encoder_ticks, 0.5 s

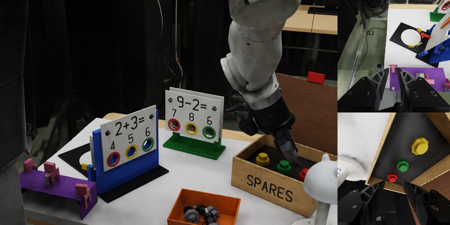R joints -18 -47 -27 -56 -10 21 53, 468 -462 113, 9 -48 -87, 98 17 1, 44. L joints 29 -39 34 -122 -102 -18 65, 265 151 116, 47 0 -88, 1 -100 0, 20. Camera -434 -465 611, 86 30 -42, 33 -94 0
1840,1508,1742,1406,1934,2287,2646,44,2377,1602,2440,658,885,1848,2786,20

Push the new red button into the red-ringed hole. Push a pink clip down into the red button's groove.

1754,1436,1755,1584,1959,2211,2583,43,2418,1558,2438,743,878,1834,2747,20
